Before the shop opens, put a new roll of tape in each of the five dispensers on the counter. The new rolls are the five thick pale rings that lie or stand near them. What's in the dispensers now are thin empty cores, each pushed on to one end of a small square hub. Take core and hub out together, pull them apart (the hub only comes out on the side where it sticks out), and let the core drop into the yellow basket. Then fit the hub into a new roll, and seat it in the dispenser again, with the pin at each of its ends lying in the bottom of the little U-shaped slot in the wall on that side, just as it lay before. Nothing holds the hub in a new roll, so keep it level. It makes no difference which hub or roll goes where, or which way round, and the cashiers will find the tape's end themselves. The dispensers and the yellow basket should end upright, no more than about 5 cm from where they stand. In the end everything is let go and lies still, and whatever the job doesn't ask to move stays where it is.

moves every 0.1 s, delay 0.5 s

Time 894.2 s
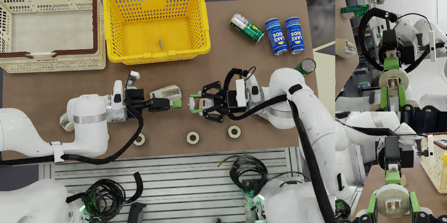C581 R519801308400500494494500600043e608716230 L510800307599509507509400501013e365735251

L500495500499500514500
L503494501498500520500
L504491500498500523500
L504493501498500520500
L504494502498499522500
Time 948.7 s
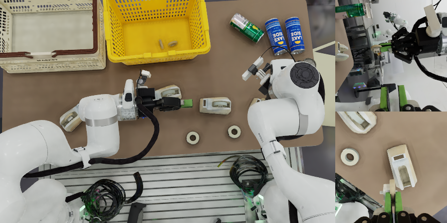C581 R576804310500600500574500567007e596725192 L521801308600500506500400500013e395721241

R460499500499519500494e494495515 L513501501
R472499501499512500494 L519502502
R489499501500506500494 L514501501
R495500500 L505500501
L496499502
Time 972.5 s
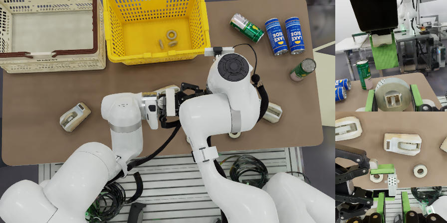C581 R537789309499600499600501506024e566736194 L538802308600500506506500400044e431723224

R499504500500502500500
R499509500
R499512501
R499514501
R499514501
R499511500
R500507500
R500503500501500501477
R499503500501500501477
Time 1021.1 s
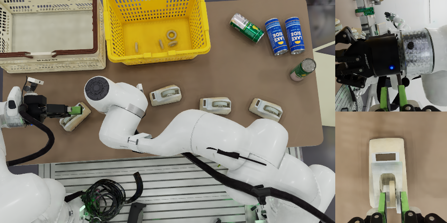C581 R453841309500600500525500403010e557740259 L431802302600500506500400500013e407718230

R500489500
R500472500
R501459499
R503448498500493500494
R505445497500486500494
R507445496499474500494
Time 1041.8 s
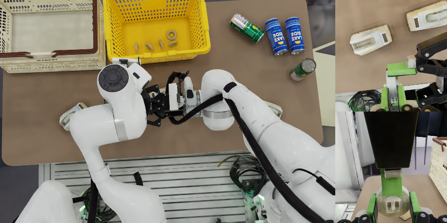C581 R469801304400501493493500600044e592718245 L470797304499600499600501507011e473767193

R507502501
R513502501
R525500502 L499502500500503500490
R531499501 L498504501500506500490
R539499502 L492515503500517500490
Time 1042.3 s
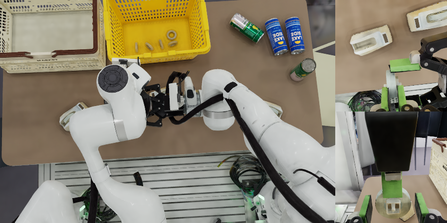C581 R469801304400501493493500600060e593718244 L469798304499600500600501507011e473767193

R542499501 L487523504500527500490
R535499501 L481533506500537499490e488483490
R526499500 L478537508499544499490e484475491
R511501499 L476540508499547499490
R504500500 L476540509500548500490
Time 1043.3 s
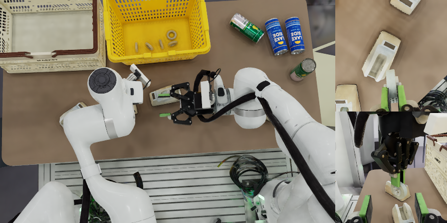C581 R493801306400501493493500600059e606716241 L458819308499600500563501422011e468759190

L500503500
hold
hold
hold
hold
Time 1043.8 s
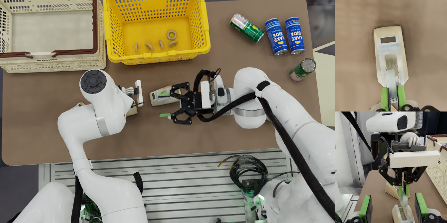C581 R493801306400501493493500600059e606716241 L452829310499600500525501403011e464752191

hold
hold
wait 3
L500502500
L499503500
L499508500
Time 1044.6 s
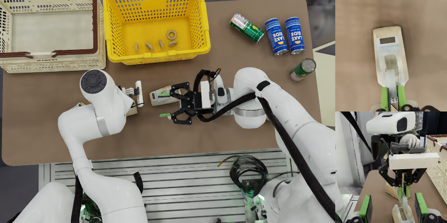C581 R493801306400501493493500600059e606716241 L452830310500600500525500403011e464752192

L500511501
L500515501
L500515501
L499516500
L500516500
L500513501
L499510501
L499505501e498496502
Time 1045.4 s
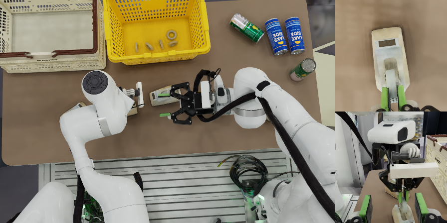C581 R493801306400501493493500600059e606716241 L452835310500600500525500403011e465752192

L499503501e497495501
hold
hold
hold
hold
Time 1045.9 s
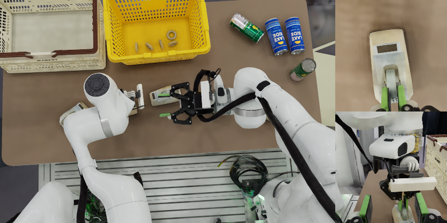C581 R493801306400501493493500600059e606716241 L452841310500600500525500403011e465753193

L500500499500501500514
L500499499500501500512
L500499499500500500512
L500499500500500500505
L500496500
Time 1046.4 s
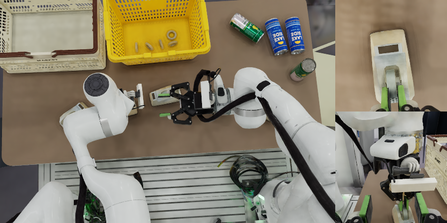C581 R493801306400501493493500600059e606716241 L452841311500600500525500403011e465752194

L500493500
L500485500
L500480499
L498469499
L496463499
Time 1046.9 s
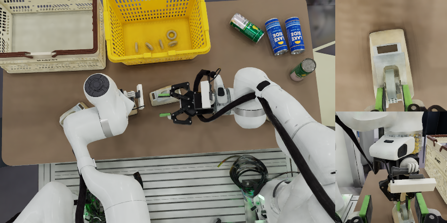C581 R493801306400501493493500600059e606716241 L452841310500600500525500403023e464752193

L493458499
L491459498e490489498
L493473498e491491499
L498486498
L500497499
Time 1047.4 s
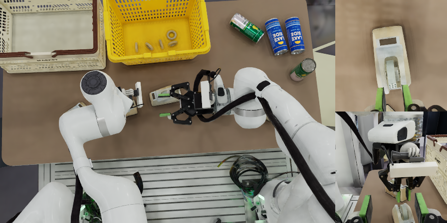C581 R493801306400501493493500600059e606716241 L451829311500600500525500403023e463750192

L500498500
L500498500
hold
hold
hold
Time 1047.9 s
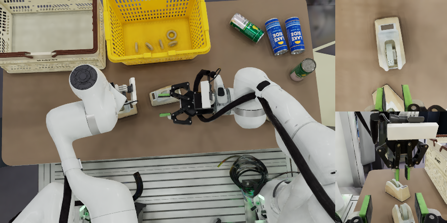C581 R493801306400501493493500600059e606716241 L448818310500600500525500403023e460747191

hold
hold
hold
hold
hold
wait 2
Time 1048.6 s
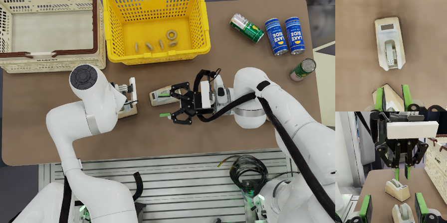C581 R493801306400501493493500600059e606716241 L448817310500600500525500403023e460747191

hold
hold
hold
hold
hold
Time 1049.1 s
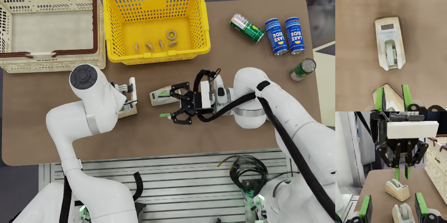C581 R493801306400501493493500600059e606716241 L448817310500600500525500403023e460747191

done
